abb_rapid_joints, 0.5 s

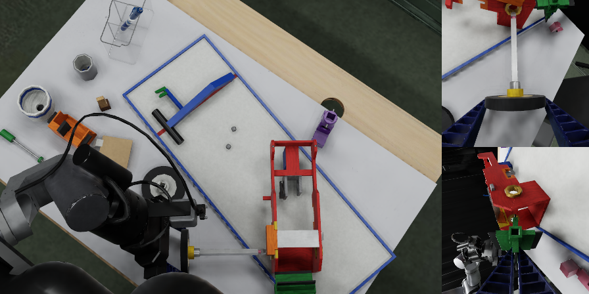R joints -18 -49 68 -63 1 -55 35, 233 -120 84, 33 90 -29, -25 -22 -94, 8. L joints 15 32 -19 -113 55 60 127, 177 105 60, 13 -62 -77, -76 -57 32, 84. Camera 146 -2 1197, 19 14 -97, 59 -81 0
T_ROB_R: MoveAbsJ [-18.3,-49.4,67.9,-62.6,0.6,-55.2,34.6], vmax, fine, tool0;
T_ROB_R: g_MoveTo 7.9;
T_ROB_L: MoveAbsJ [15.0,31.7,-19.3,-112.8,55.3,59.9,127.0], vmax, fine, tool0;
T_ROB_L: g_MoveTo 83.9;

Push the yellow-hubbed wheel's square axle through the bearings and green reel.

T_ROB_R: MoveAbsJ [-20.1,-47.7,68.1,-60.3,0.2,-54.8,36.6], vmax, fine, tool0;
T_ROB_R: g_MoveTo 0.0;
T_ROB_L: g_MoveTo 43.4;
